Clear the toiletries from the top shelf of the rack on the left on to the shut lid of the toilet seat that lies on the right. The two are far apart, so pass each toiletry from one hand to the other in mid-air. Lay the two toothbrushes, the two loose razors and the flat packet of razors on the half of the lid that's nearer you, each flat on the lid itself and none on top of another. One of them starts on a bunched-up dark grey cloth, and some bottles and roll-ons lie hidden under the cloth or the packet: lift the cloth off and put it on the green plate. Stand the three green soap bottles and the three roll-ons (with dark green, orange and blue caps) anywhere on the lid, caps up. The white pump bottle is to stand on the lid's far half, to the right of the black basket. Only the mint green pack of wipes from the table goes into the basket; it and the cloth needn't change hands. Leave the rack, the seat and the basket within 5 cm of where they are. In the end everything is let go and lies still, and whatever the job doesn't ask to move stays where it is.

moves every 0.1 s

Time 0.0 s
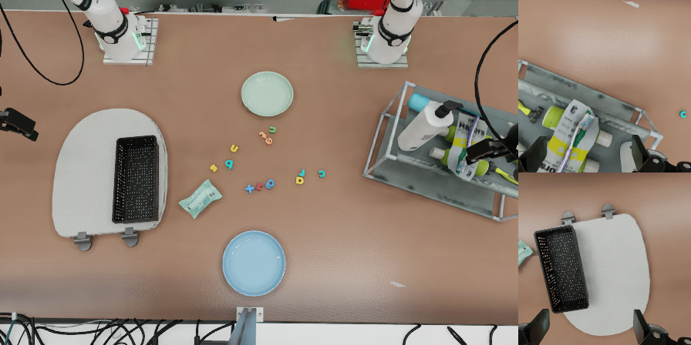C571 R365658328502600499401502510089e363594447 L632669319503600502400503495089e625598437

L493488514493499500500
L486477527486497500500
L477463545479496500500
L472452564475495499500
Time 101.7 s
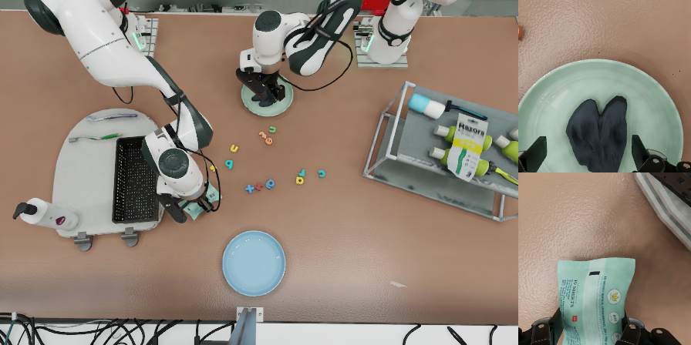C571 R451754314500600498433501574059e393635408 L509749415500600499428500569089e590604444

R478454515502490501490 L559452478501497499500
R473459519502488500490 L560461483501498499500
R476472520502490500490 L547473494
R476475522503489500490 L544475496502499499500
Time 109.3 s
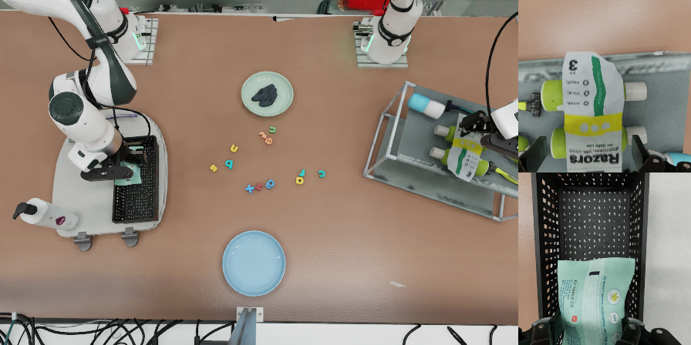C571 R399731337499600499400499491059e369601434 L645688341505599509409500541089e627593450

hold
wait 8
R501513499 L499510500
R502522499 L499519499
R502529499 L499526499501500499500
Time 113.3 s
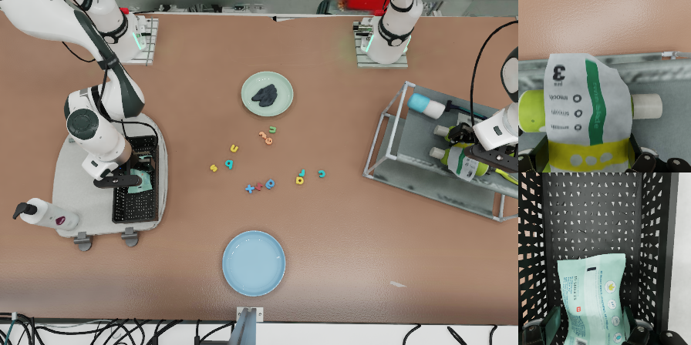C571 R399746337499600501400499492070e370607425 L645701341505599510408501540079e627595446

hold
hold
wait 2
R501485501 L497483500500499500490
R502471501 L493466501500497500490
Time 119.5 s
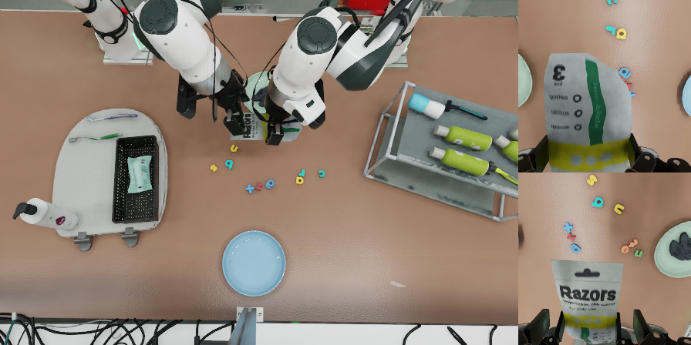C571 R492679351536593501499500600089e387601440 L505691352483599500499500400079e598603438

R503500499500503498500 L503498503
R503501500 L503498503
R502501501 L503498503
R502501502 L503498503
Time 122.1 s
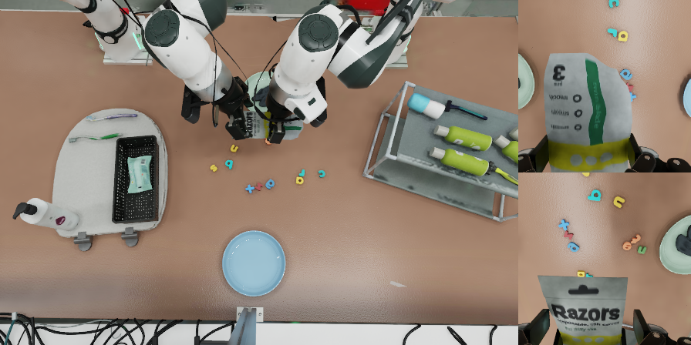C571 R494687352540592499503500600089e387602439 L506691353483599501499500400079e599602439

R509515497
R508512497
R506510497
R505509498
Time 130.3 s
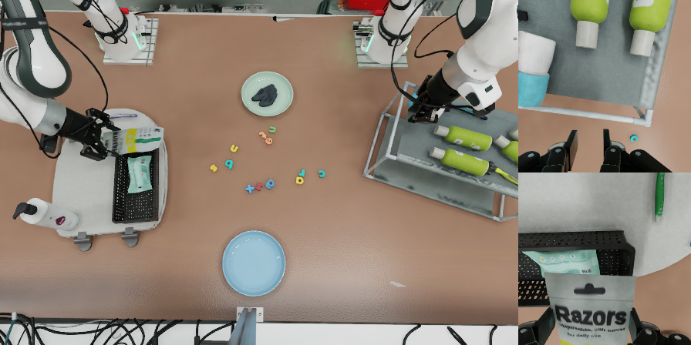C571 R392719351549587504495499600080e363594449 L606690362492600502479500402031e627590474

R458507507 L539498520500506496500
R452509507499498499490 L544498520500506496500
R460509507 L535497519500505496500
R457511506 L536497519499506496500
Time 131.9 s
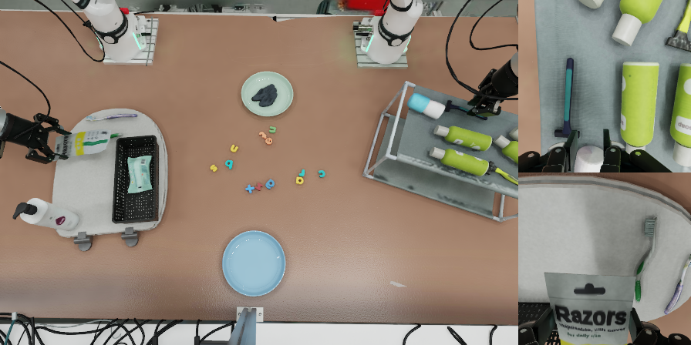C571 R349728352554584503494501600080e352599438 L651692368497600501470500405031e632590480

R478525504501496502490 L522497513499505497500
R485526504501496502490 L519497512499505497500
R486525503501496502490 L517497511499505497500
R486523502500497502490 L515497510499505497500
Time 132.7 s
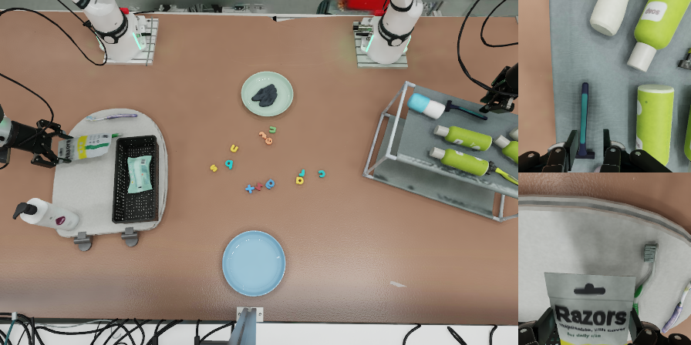C571 R347737353554584506491498600080e350603432 L660693371498600501467500405031e632590480

R487515501 L510497506499504497500
R488512500 L507497506499504497500
R489510500 L505497505499504497500
R490507500 L502496505499504497500
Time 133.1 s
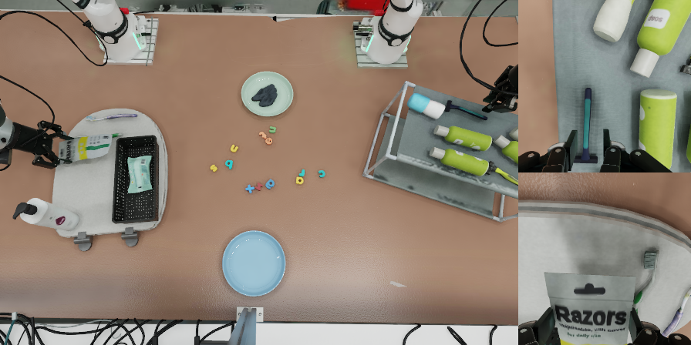C571 R346739353554584507491498600080e350604430 L662693371498600501467500406031e632590480

R491506500 L501496504499504497500
R491506500 L501496504499504497500
R491506500 L501497505499504497500
R492505500 L499497504499503498500
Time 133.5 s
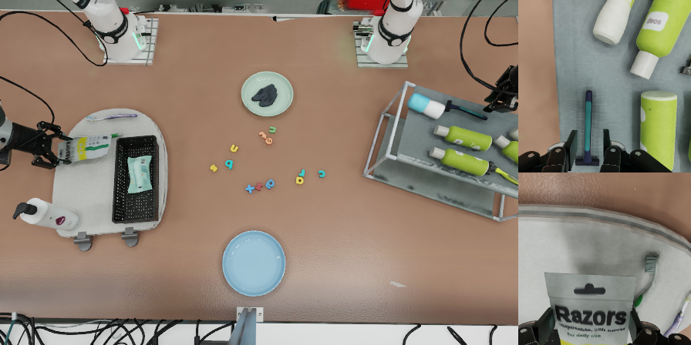C571 R345740353553584506490499600080e349604430 L663693371499600501465501406031e632590481

R494504501 L498497504
R497502500 L497498504
L498499503
L499500502
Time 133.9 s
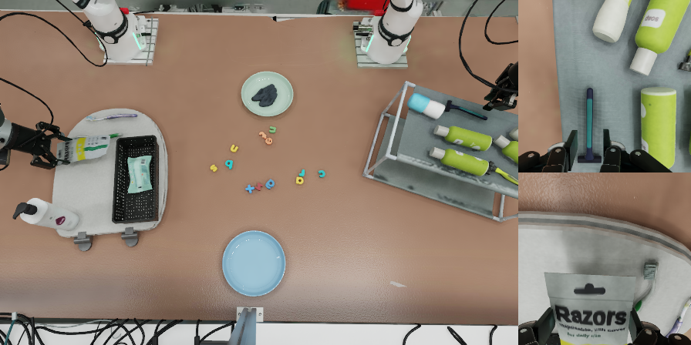C571 R343741353553585506490499599080e349604430 L662692372500600500464500407031e632590482

hold
hold
hold
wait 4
R497506501500501504490 L506513499501502500500
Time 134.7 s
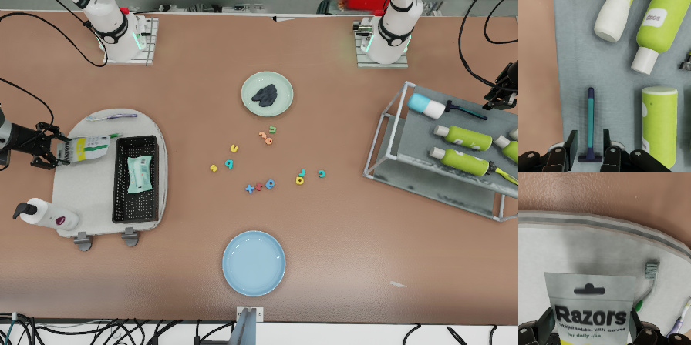C571 R343741353553585506490500599080e349605430 L662692373500600500464500407031e632591483

R495512501500502507490 L510523499501503500500
R495515502500502509490 L513530499501504500500
R498513505501502507490 L512527498501503500500
R501514506502502505490 L509525498
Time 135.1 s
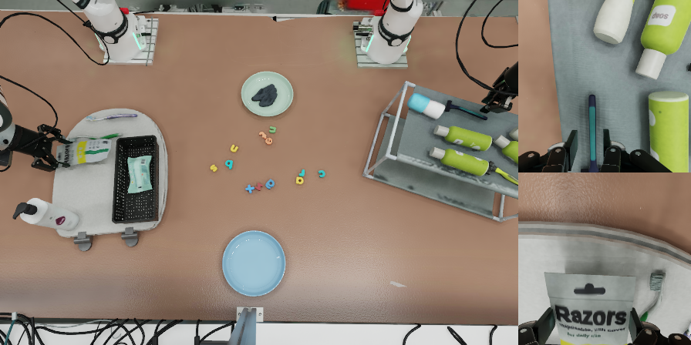C571 R342744352548588503491501600080e350605429 L664698373500600499461499408031e632590481

R502514507502502504490 L506522497
R502514506502502503490 L504521497
R503513506502502503490 L504520497
R504512505502502502490 L504518498
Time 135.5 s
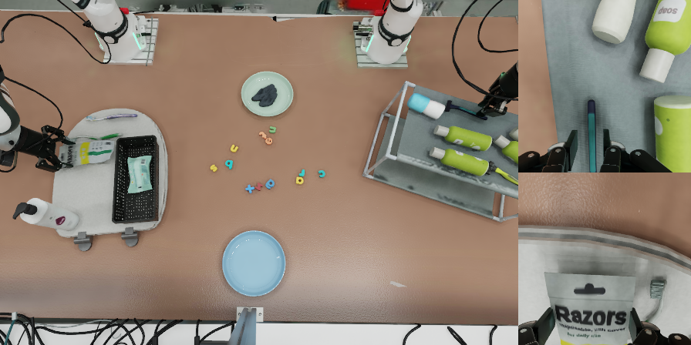C571 R342747352546589504491501600080e350605428 L665702373501600499460500408031e632590479

R504510504501502502490 L504516498
R504509503501502502490 L503515498
R504509503501502502490 L503515497
R505508503 L503514497
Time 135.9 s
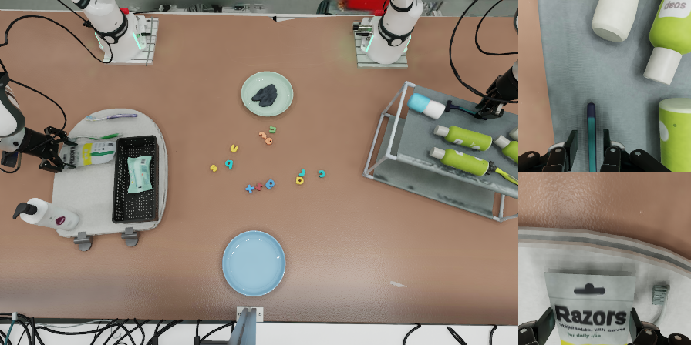C571 R343750353545589504490500600080e350606427 L665705373501600499460500408031e632590477

R504506503 L503512497
R503504503501503501490 L503509497
R502502503501503500490 L502507497
R502502503501503500490 L502505497
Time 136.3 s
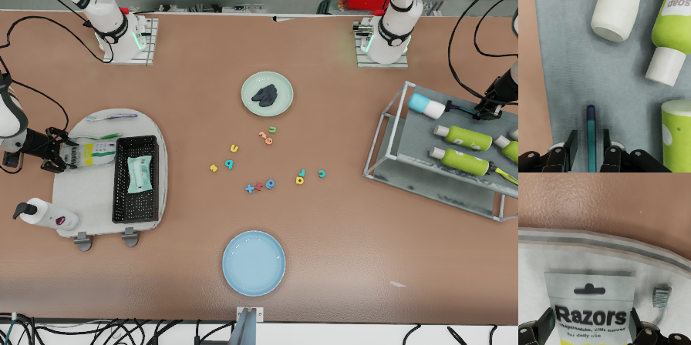C571 R343751353544590504491500600080e350606427 L665707373501600500460500408031e632590476

R503501502 L502505497
R502500501 L502505497
R502499500500502500514 L500503497501500501469
R502499500500501500509 L498501496501500501469
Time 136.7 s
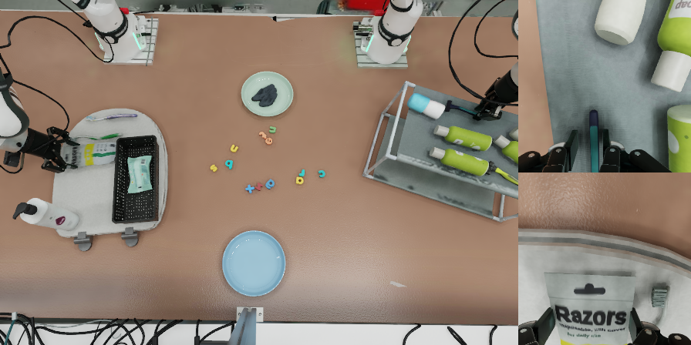C571 R344751353544590504492499600081e350606427 L666708373501600500460501408021e633590475

R502499501499501500509 L497499496500500501471
R501499501499500500507 L497498496500500501487
L497498498500500501491
R499497500 L498498499500500501491
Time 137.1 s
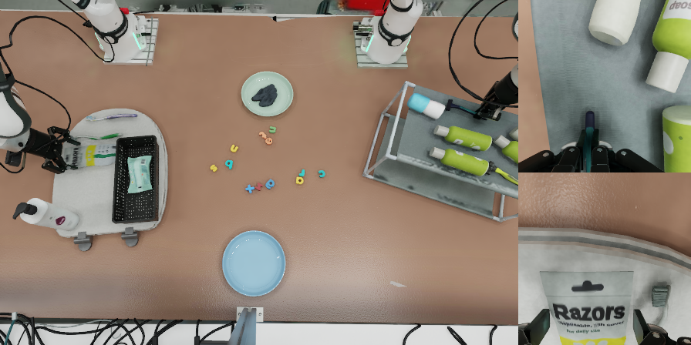C571 R344752354544590504493499600088e351606426 L666708372501600500460500408010e633590474

R499496500 L498499501500500500491
R499496500 L499499502
R499497500 L499500502
R500497500 L500500502
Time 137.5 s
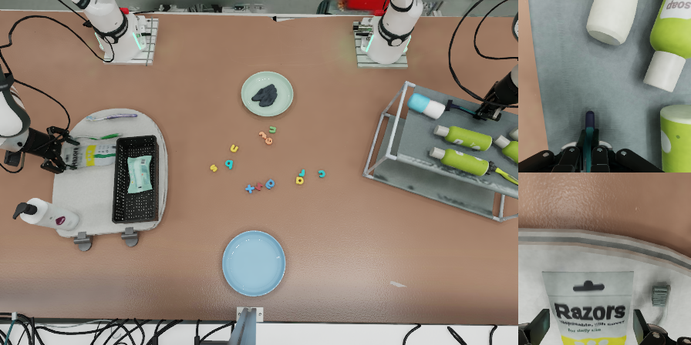C571 R344751353544590504493499600088e351606427 L666708372501600500460500408010e633590474

L500499502
L500499502
L500500502
L500500502
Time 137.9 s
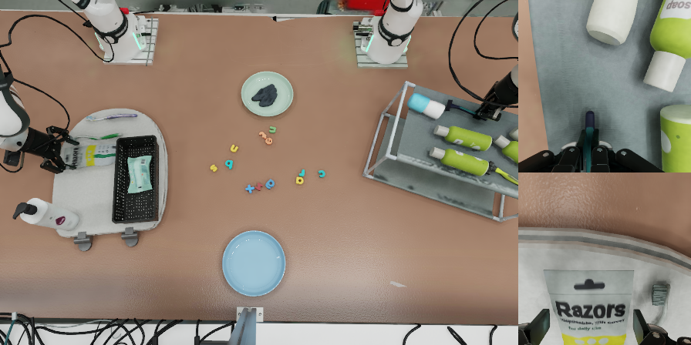C571 R344751353544590503493500600088e351606427 L666708372501600500460500408010e633590474

L500500502
L500499502
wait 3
R502483500 L500480501
R505467500 L500462501
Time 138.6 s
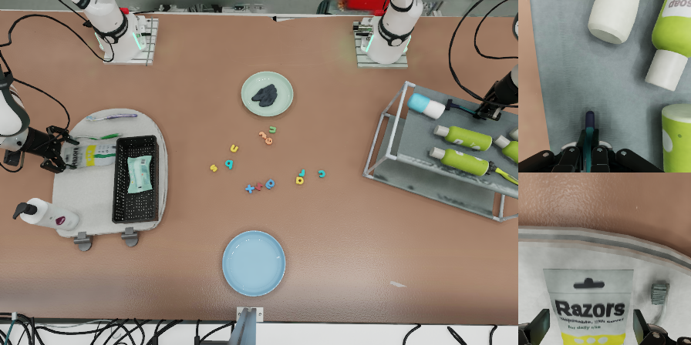C571 R344750353544590503492500600088e351605428 L666707372500600501460501408009e633590475

R517461500 L493449500500499500491
R528461501 L486443498
R536467504502502502500 L480444498499498500491
R528480506503501502500 L484461499
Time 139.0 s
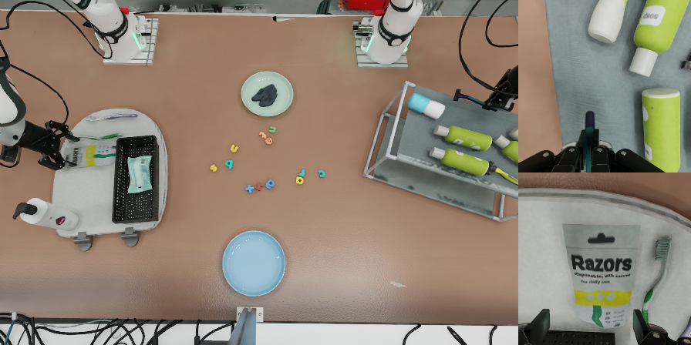C571 R352739352546589501492503600088e354601435 L662692372499600501460501408009e632590480

R529485506504501503500 L475474498499497500491
R530489505503502503500 L466484497500496500491
R534488503503502504500 L455488496500496501491
R527491502503502504500 L460491496500497501491
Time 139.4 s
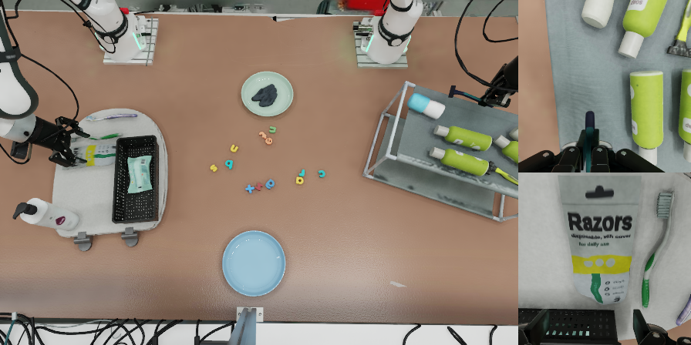C571 R363735353546589502493501600088e357598439 L654688371500600502462502408009e631590483

R528489501502502504500 L458493496499496502491
R529488500502502504500 L457495496499495502491
R533486500501502504500 L451496496499495503491
R526488499501502504500 L459497498500496502491
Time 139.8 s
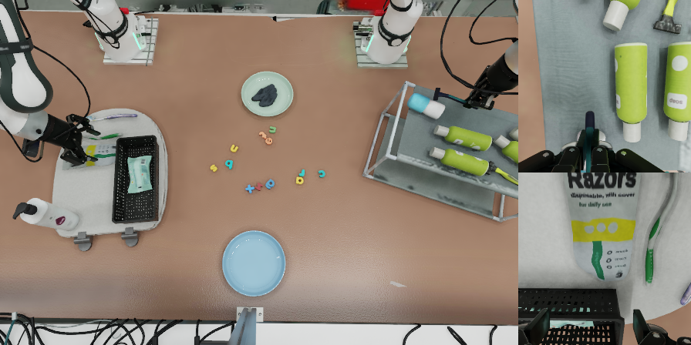C571 R373731353546589503493500600088e360596443 L642687369499600502464502407009e630590482

R528487499501502504500 L457498498500496502491
R529485499501503504500 L456499498500495503491
R533484499501503504500 L451500497500495503491
R526487499501503504500 L460501498500496503491
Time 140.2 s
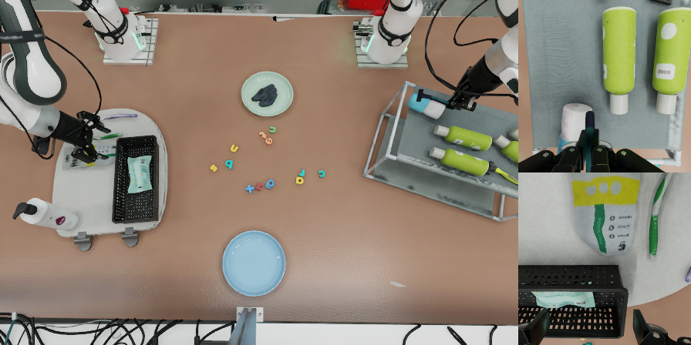C571 R383726353545589503493500600088e362595446 L630686368498600502467502406009e629590482

R528486499501502504500 L459502497500496502491
R529484498501502504500 L457502496500495503491
R532482498501503504500 L452503494500494503491
R525486498500502504500 L460504493500495502491
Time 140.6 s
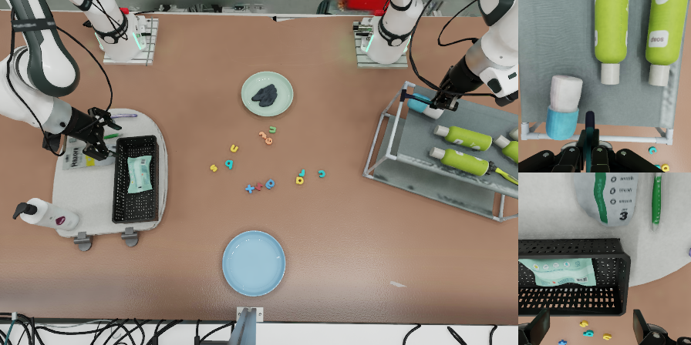C571 R394722353545589503494500600088e364594450 L618686368496600503470502405009e628590482

R526485497500502505500 L459504491500495502491
R527484497500502505500 L457505488500495502491
R531482497501503505500 L452505486499495503491
R525485497501502505500 L459505485499496502491
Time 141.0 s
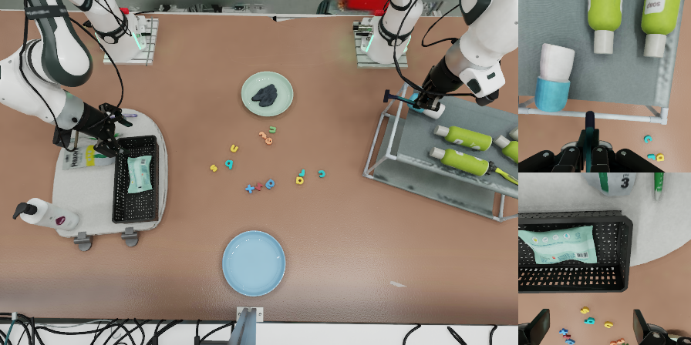C571 R404717354545589502495500600088e365593453 L607686368495600503473502404009e627590481

R526484495500502505500 L457505485499495502491
R527483493500502505500 L455505484500495503491
R530481492500502505500 L450505484500494503491
R524484492500502505500 L459505484500495503491
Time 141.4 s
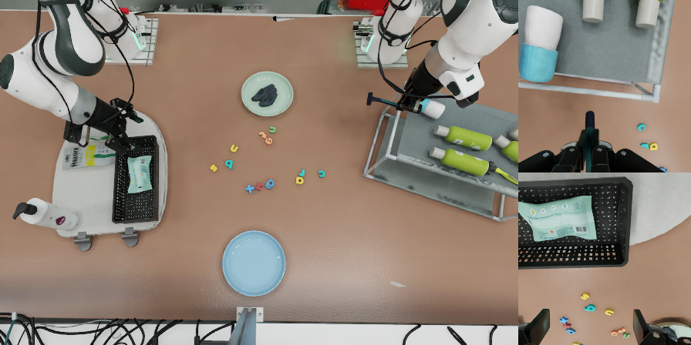C571 R413712354545589502496500600088e367592456 L595687366494600503476501403009e625590477

R526483492500502505460 L457505484500495503491
R527483492500502506460 L454505484500495503491
R532481491500502506460 L449505484500495503491
R526484491500502505466 L457505485500496503491
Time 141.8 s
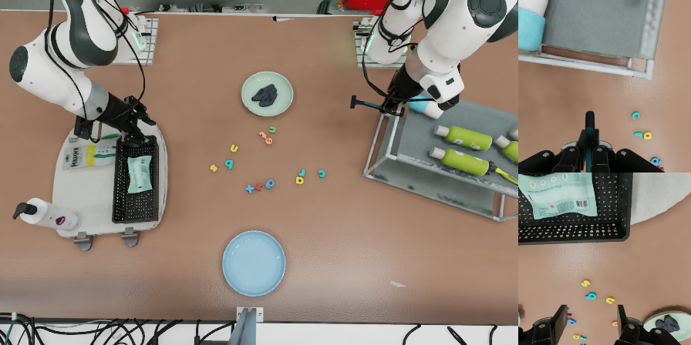C571 R423707354544590502496500600052e368592457 L583687365493600503478501402009e623590473

R528483491500502505480 L455505485500495503491
R528483491500502505491 L453505485500495503491
R532481491500502505500 L448505484500494503491
R526484491500502505500 L456505486500495503491
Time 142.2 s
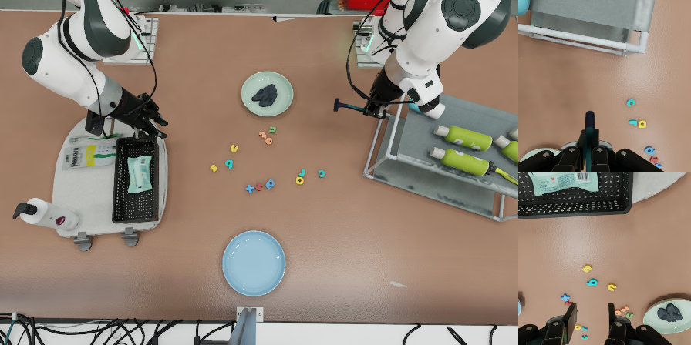C571 R433701354544590501497500600038e369592458 L572688363492600503481501402009e621590469

R528484491501502505500 L454505486500495503491
R529484491501502505500 L452505485500495504491
R534482491501502505500 L447505485500495504491
R528486491501501504500 L455505486500495504491
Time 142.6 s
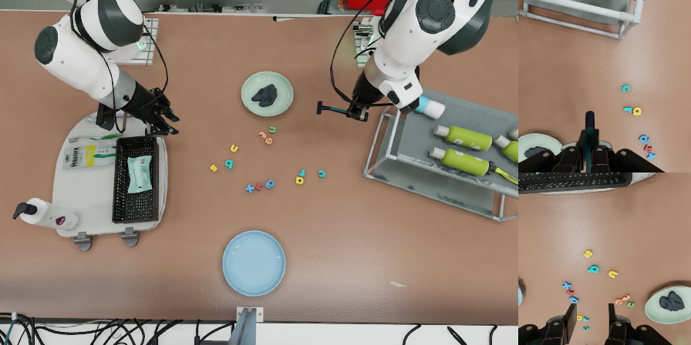C571 R442695355543590500498501600038e370592458 L560688362491600502484501401009e618591464

R530486490501501504500 L453506486500495504491
R531487489502501505500 L451506486500495504491
R536486487502502505500 L447505485500495504491
R531490486502502505500 L454505487501495504491
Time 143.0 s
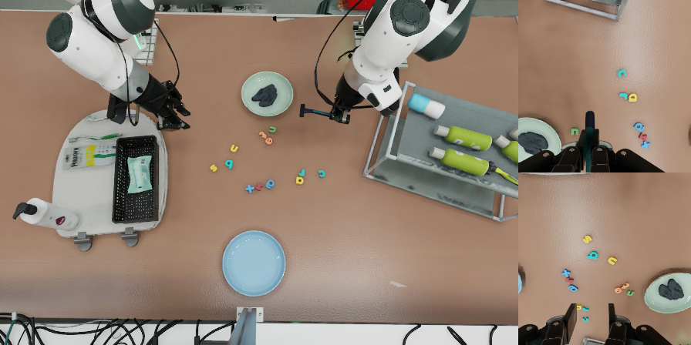C571 R451689355543591500498501600038e372592458 L548689360489599502487501401009e615592459

R533491485501502504500 L453505486501495504491
R534491485501502504500 L451506485501495503491
R538489485502502504500 L446505485500495504491
R532492485502502504500 L454505486500495503491
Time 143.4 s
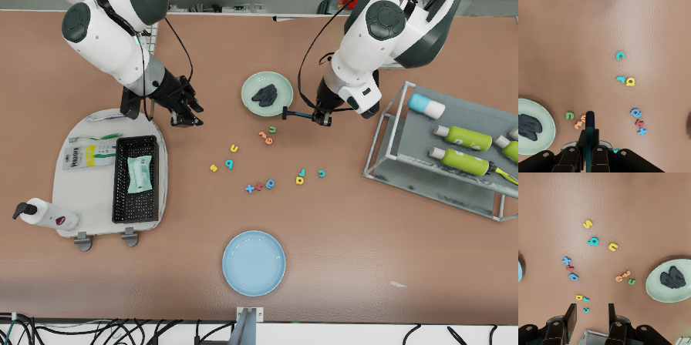C571 R461684355542591500499501600038e374593456 L536689359487599503490501400009e612593453

R534490485502502504500 L454506486500495503491
R535490484501502504500 L453506485500495502491
R540488484501502505500 L449506483499495502491
R533491484501502504500 L457506484499496502491
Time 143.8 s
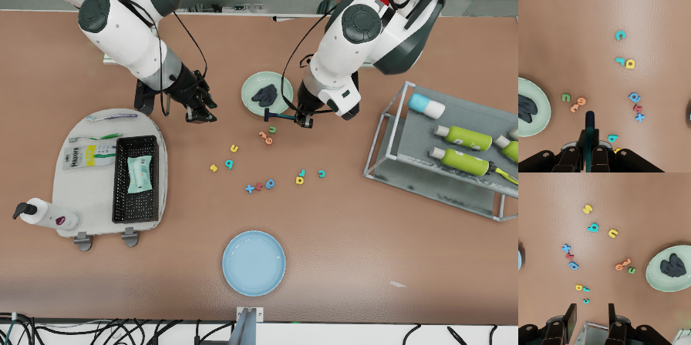C571 R471679356541591500499500600038e376594453 L524689358485599503494502400009e608596448

R535491484501503504500 L456507483498496501491
R535491483501503504500 L455507482498496501491
R536490483501503504500 L454506482498496501491
R534491483501503504500 L457506483498496501491
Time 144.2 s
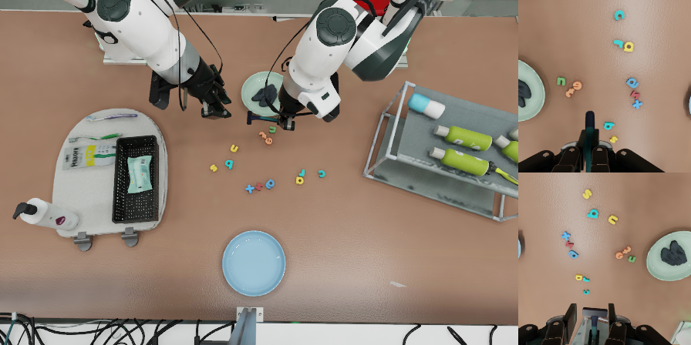C571 R480674356541591500499500600038e379595450 L512689356483599503496502400010e603599443

R530501483501503504500 L469506485499497501491
R525510482501503504500 L482506486
R520517482501502503500 L491505487
R517518483500502503500 L496504489
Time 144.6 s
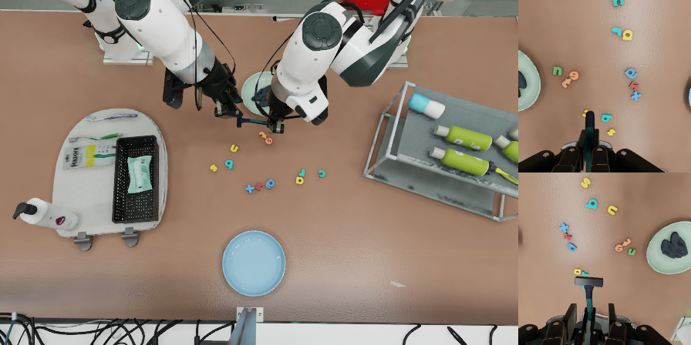C571 R487675356540592501499499600038e382597446 L507690355482598503497502400010e600602439

R515516483500503503500 L497503491
R514513483499503503500 L497503491
R514511483499503503500 L497503492
R514511483499503502500 L497503494
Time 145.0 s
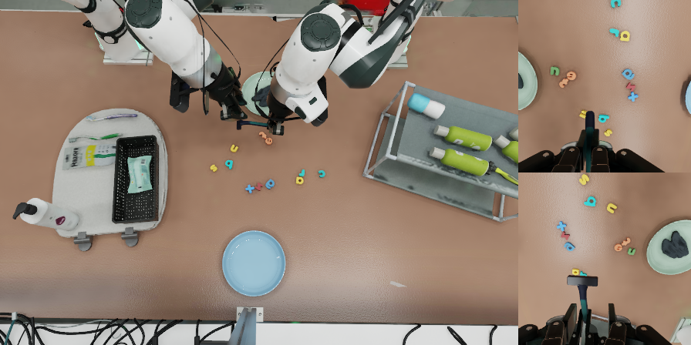C571 R489677356539592502498498600038e383599444 L507690353483599502498501400010e600602438

R514511483499504502500 L497503496
R512511482498504502500 L498501498
R509509483498503502500
R507508483498503502500
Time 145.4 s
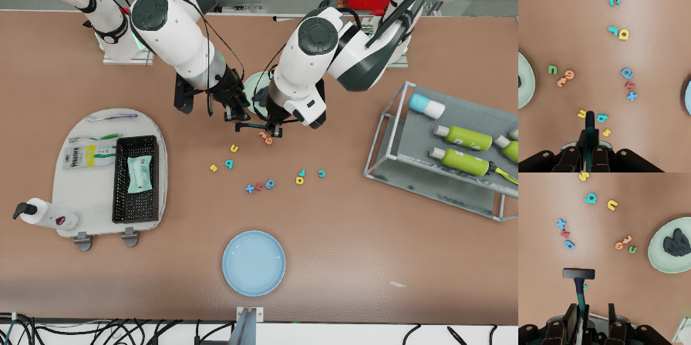C571 R491679355540592502499498600038e384599443 L506691352483598502499501400009e599603437

R506506484499503503500 L501499500
R505506484499503503500
R505506484499503503500 L502499501
R505506486499503502500 L502500502
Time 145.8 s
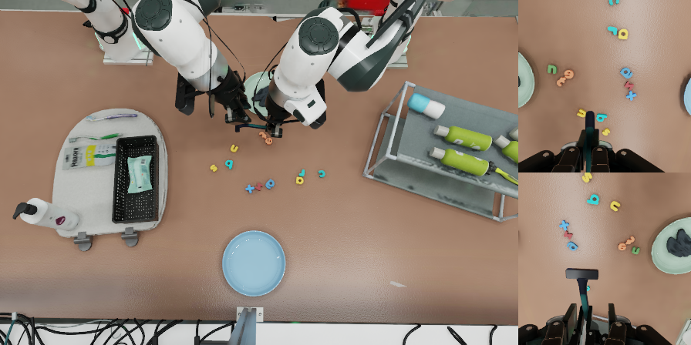C571 R492679354538592501500499600038e385600441 L506691352483598501499501400009e600603437

R504505489 L502500502
R502502493 L502500502
R500499497 L502500502
R498497500 L502500502
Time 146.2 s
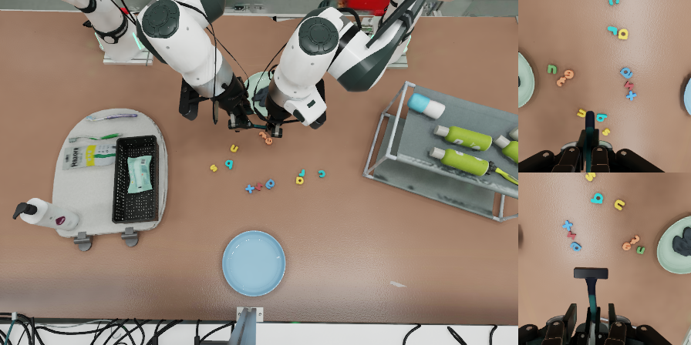C571 R493681351538593500502499600038e387602439 L506691352483598501499501400010e600603437

R497497502 L502500502
R497498502 L502500502
R497499503 L502500502
R497499503 L502499502
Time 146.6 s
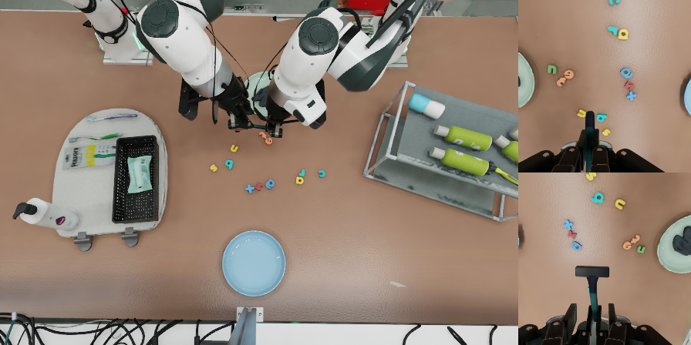C571 R494680351538593500502499600038e386602439 L506691352483598502499501400009e600603437

R497499503 L502499502
R497499503 L501499501
R497499502 L501498501
R497500502
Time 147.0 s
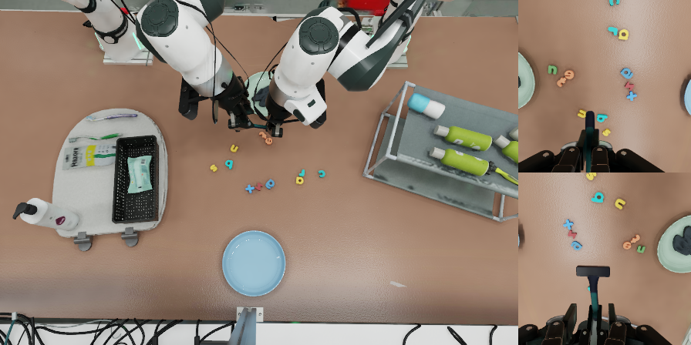C571 R494680351538593500502500600038e386602439 L506691353483598501499501400009e600603437

R497500503
R497501502
R498501501
hold
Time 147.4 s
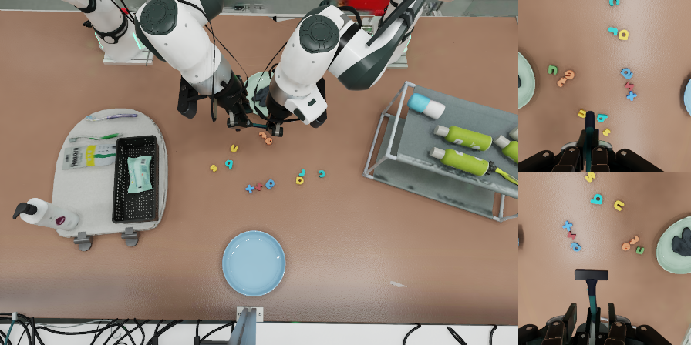C571 R493680351537593500502500600038e386601440 L506691353483598501499501400010e600602438

hold
hold
hold
R503508500500502500500
R506515500500504500500
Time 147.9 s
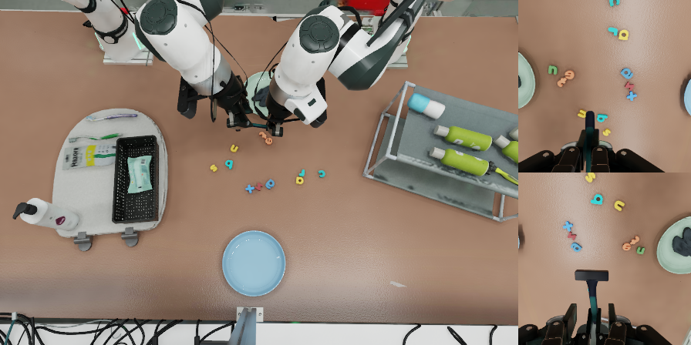C571 R493681351538593499503500600038e386601440 L506691353483598501499501400009e600602438

R508520500500505500500
R508517501500503500500
R509516501
R510514499
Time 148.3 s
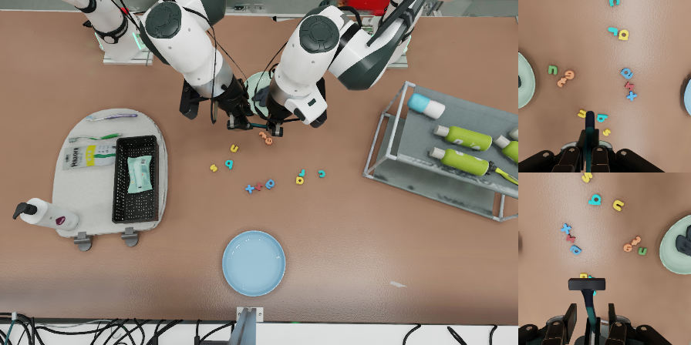C571 R493685352537593498506500600038e386601440 L506691353483598501499501400010e600602438

R510513498
R511514497
R512514497
R512515496
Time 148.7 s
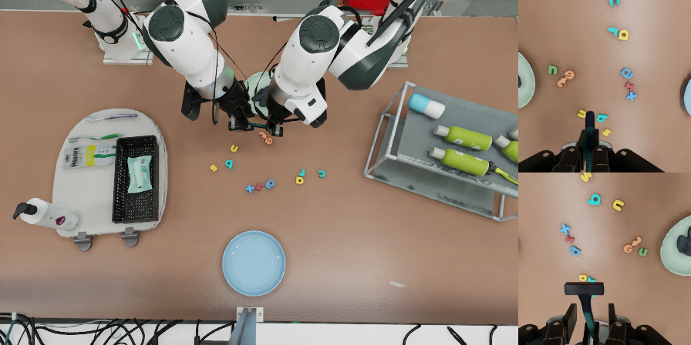C571 R494687352537593497506500600038e387602439 L506691353483598501499501400009e600602438

R512515496
R511512496
R510509496
R509507497
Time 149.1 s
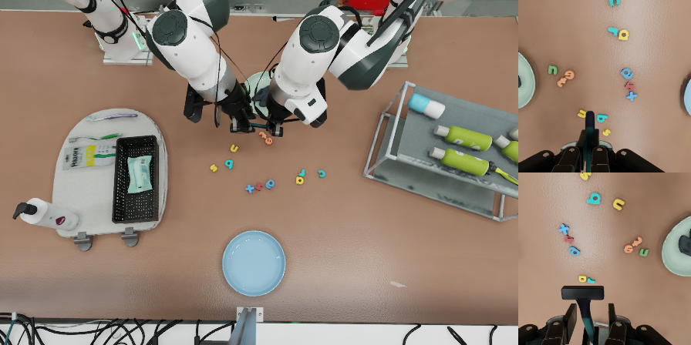C571 R494689352537593497506500600038e387602439 L506691353483598501499501400009e600602438

R509505497
R508504497500501500462
R507503496500501500462
R505501495500501500463
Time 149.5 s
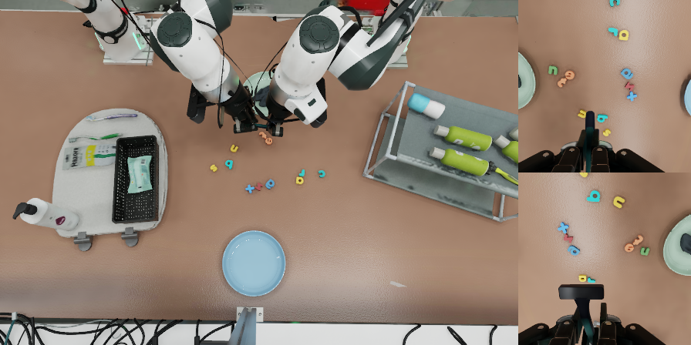C571 R496691351537593497507501600016e388603438 L506691353483599501499501400010e600602438

R503500497501500500478
R503499502501500500490
R501499503501500500490 L498500501
R501499503501500500490 L497499501
